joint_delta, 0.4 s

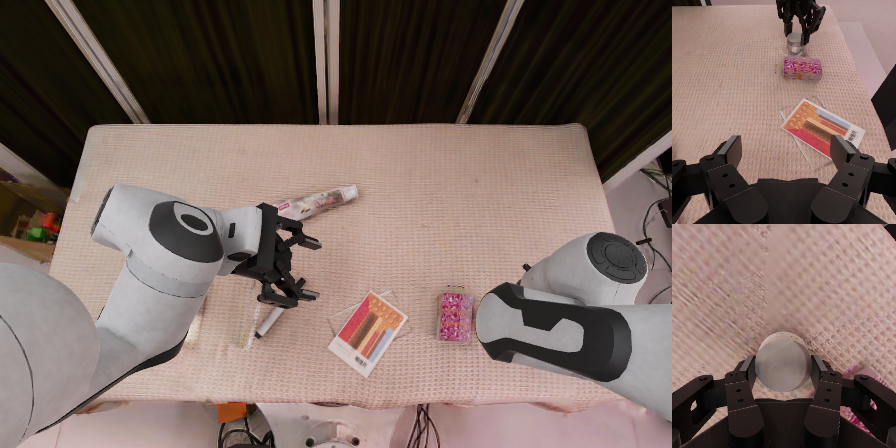R joints -12 8 1 -157 0 166 79, 385 -325 39, 0 0 -100, -71 70 0, 48. L joints -24 0 14 -148 -72 130 92, 413 44 160, 1 -74 -67, -100 -2 0, 78. Camera 212 0 838, 39 1 -92, 4 -100 0

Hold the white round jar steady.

R502448515504521439509460 L516786464672259321698501
